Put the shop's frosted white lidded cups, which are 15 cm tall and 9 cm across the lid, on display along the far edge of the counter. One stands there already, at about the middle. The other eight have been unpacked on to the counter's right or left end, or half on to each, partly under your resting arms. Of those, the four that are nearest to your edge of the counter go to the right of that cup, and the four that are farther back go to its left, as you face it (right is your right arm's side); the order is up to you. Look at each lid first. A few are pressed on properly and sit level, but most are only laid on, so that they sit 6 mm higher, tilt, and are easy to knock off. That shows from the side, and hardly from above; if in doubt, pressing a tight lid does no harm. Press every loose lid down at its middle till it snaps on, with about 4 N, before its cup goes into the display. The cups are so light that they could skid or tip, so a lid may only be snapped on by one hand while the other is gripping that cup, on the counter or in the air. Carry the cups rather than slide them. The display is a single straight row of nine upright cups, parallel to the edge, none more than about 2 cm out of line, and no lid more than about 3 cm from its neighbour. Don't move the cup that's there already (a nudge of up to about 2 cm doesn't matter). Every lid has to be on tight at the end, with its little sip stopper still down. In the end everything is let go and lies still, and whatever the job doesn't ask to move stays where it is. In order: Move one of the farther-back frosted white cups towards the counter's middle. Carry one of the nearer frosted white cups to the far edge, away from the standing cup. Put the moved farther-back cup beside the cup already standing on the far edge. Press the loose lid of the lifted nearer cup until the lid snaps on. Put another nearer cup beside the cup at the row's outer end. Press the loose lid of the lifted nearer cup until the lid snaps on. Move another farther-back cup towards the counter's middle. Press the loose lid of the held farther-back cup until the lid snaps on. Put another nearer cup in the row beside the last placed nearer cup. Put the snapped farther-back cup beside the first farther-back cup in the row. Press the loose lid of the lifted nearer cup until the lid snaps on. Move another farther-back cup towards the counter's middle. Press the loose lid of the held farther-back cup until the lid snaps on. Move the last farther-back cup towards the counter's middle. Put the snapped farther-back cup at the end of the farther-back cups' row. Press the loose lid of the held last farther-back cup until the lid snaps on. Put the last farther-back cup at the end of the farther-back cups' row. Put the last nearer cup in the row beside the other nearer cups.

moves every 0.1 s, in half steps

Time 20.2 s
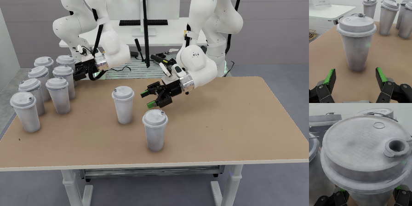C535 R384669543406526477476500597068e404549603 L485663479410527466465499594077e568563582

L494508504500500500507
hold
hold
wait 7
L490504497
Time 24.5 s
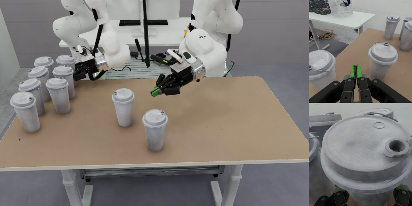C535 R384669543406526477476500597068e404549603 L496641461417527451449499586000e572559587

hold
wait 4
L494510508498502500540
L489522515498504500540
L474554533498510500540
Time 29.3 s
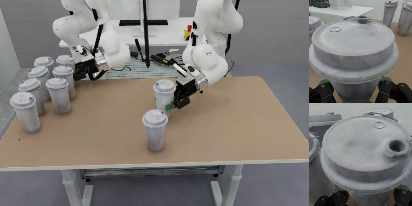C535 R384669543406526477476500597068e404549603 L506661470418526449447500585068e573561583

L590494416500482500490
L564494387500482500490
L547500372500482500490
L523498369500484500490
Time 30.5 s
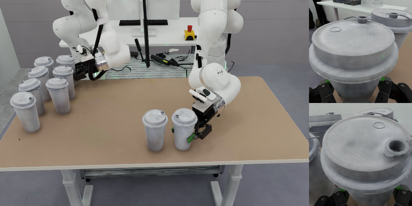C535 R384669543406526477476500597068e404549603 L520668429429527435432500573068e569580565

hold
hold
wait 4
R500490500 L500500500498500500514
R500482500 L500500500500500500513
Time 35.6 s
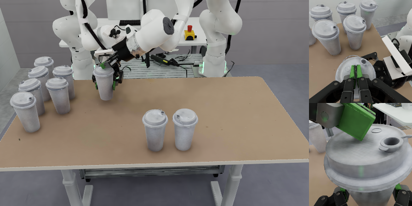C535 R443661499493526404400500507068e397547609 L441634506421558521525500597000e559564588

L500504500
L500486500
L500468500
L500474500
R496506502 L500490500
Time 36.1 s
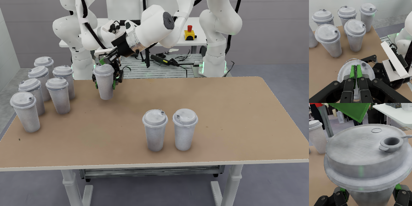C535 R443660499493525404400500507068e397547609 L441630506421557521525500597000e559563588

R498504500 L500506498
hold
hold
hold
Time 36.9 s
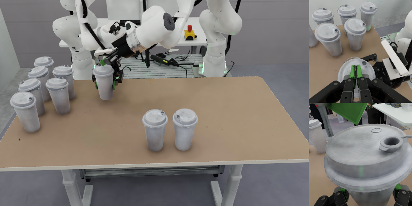C535 R443660499493526404400500508068e397547609 L442630505421558521525500597000e559564588

L565484479
L590476468
R499500488 L593472437500506500500
R495500474500504500490 L580472414500510500500
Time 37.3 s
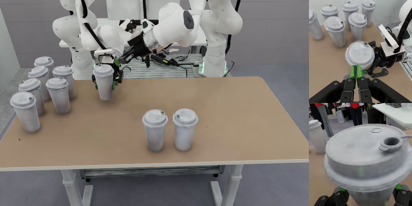C535 R443660498492526404400500508068e398548607 L460625495421557522527501596000e565563586

R489502439500512500490 L561474399502510500500
R484502415500518500490 L553476403502508500500
R474502389500526500490 L533478434
R466502378502534500490 L520484459
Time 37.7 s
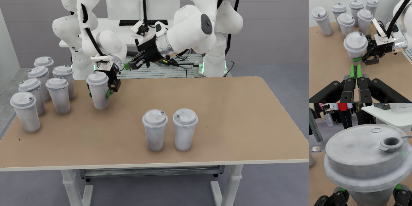C535 R437660479477526406403501524068e404551596 L470620478422556526532500595000e566572573

R454500378502540502490 L503496486
R448500385502542502490 L500500496
R427500398500544500490
R417500406500544500490
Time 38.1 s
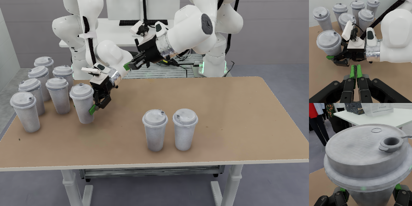C535 R426661458453526416413501549068e411558582 L470620477422557526532500595000e566574571

R408500413500544502490
R408500417502544502490
R404498419502540500490
R402498419500538500490
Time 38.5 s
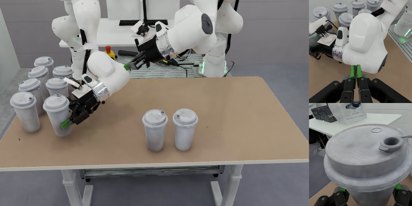C535 R403661439427526437435500576068e414570567 L470620476422557526532500595000e566574571

R406498427500532500490
R419500436502526500490
R448512455502516500490
R463524470500510502490
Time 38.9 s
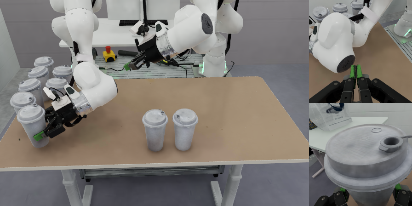C535 R387663427418527450448500585068e412580557 L471620476422557526532500595000e566574571

R489534489
R498526496
R502510500
R502504500
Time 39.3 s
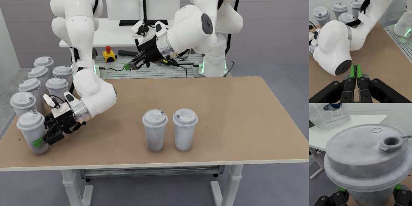C535 R386668426417526450449500586068e413584554 L471620477422557526532500595000e566574572

hold
hold
hold
hold
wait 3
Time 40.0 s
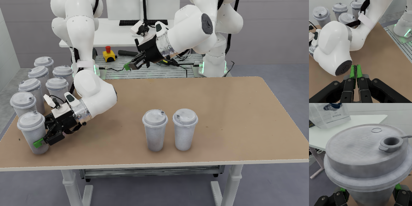C535 R386668426417526450449500586068e413584554 L471620477422557526532500595000e566574572

R500500502500500500514
R500500502500500500513
R502500502500500500513
R502500502500500498507
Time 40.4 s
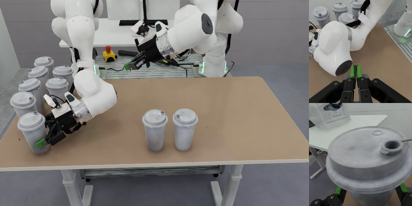C535 R386668426417526450449500586081e414584554 L471620477422557526532500595000e566574572

R513498511
R525494515
R558488535
R579484552
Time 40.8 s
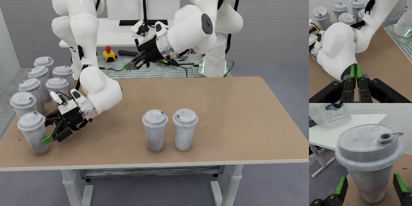C535 R391667429417526450448500586081e415582556 L471620477422557526532500595000e566574572

R588488583
R581492602
R566496617
R558496623
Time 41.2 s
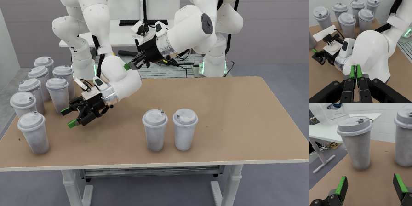C535 R411665452417526450449500586081e420573567 L471620477422557526531500595000e566574572

R544498628
R535498630
R525496633
R519496635
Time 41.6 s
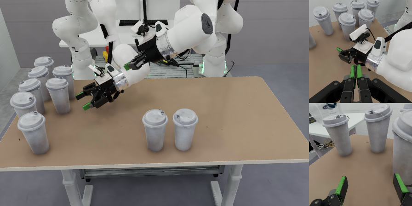C535 R418664479417526450449500586081e420563580 L471620477422557526531500595000e566574572

R505498636
R497498634
R485496633
R479496633500498500500
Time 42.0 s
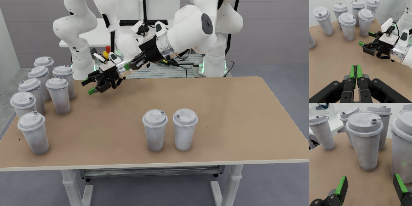C535 R417664507417526450449500586081e415555592 L471620477422557526532500595000e566574572

R472496619
R471498605
R479498567
R488498543
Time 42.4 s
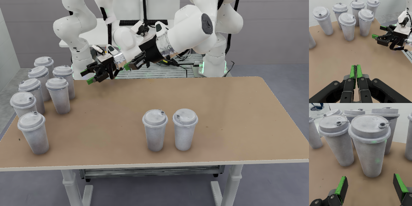C535 R411664526418526450448500585081e409551602 L471620477422557526532500595000e566574572

R495498514
hold
hold
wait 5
R494504496 L486502505
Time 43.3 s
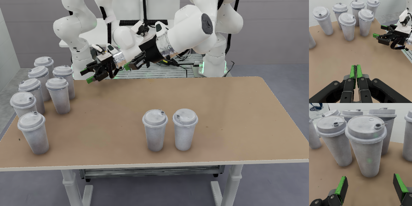C535 R411663527418526450448500585081e408550603 L470620477422557526532500595000e565574572

R484508491 L469504510
R463520478 L429510522
R448528467 L402516529
R434526459 L390532533
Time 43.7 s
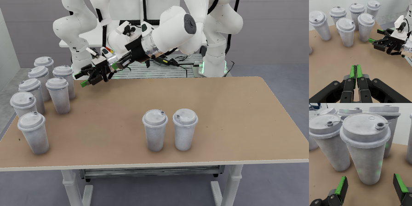C535 R402667522417526450448500586081e407551601 L455623482422557526532500595000e560575573

R432518457 L398542529
R442508463 L433536517
R449504469 L458522508
R469500480 L488506499
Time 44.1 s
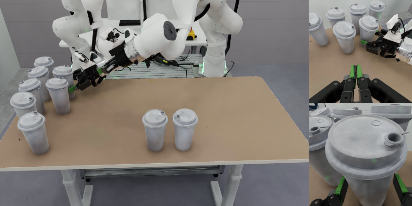C535 R392668516417526450448500586081e405551598 L442629486422557526532500595000e554579573

R477502487
R490502494500498500460
R496500498500500500460
R500500500500500500460
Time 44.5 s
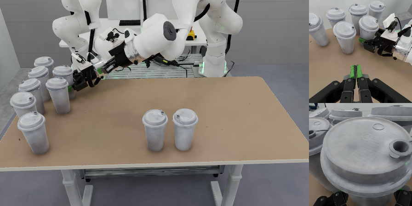C535 R389668514418526450448500585070e404550598 L442630486422557526531500595000e554580573

R500500502500500498460
R500490502500500498460
R500480502500500500460
R508470502
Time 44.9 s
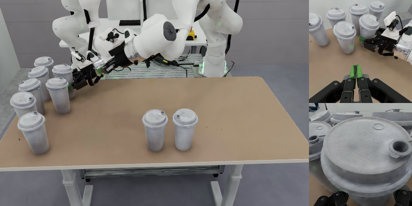C535 R389666513418526449448500585069e402550600 L442630486422557526531500595000e554580573

R518466505
R546476506500496500490
R564488505500492500490
R586500498500476500490
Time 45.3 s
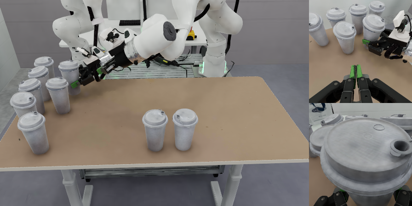C535 R397662514420526446444500583069e402549603 L442630486422557526531500595000e554580573

R597498489500466500490
R595496479500456500490
R586494470500456500490
R576498458500454500490
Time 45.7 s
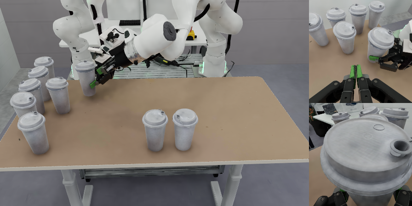C535 R420661509442526423420500560069e402549606 L442630486422557526532500595000e554580573

R573498452500454500490
R565498443502454500490
R561498435502454498490
R556498423500456498490
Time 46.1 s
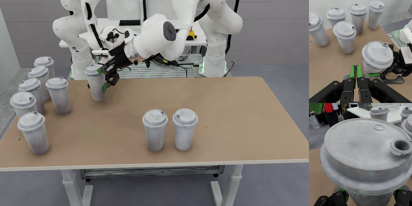C535 R432661499467526409406499534069e401548606 L442630486422557526532500595000e554580573

R554498413500460498490
R544502418500472500490
R536502428500484500490
R522502455500494500490
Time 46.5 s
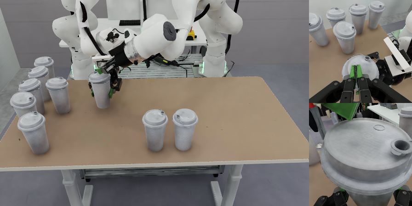C535 R442660481487526404401500513069e403550599 L442630486422557526532500595000e554580573

R513502473
R503500488
R502500496
hold
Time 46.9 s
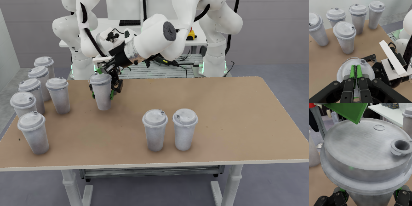C535 R443660479487526404401500513069e404551597 L442630486422557526532500595000e554580573

hold
L498508500
L498518500
L498522500
L498520498
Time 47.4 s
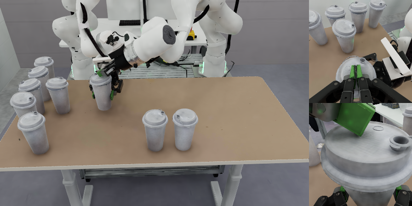C535 R443660479487526404401500513069e404551597 L442633486422557526532499595000e554581572

L500516500
L500516500
L500514500
L500508500
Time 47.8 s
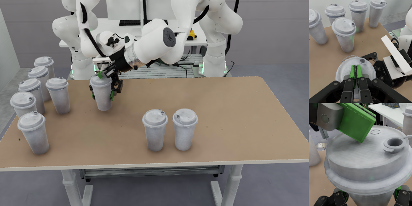C535 R443661479487526404401500513069e404551597 L442634486422557526532500595000e554581572

L500506500
L500504500
L500486500
L500470500
L502474502
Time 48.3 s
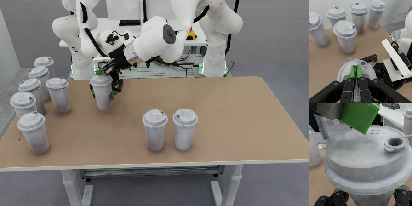C535 R443660479488526404401500513069e404551597 L441631486422556526531500595000e554581572

R496506502 L504492502
R498504500 L502506500
hold
hold
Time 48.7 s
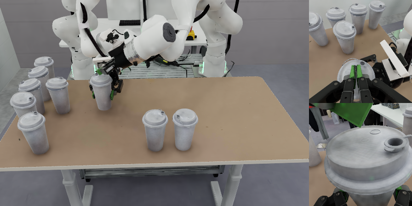C535 R443660479487526404401500513069e404551597 L442630486422557526532500595000e554580572

hold
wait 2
L516498495
L530494492
L571486480
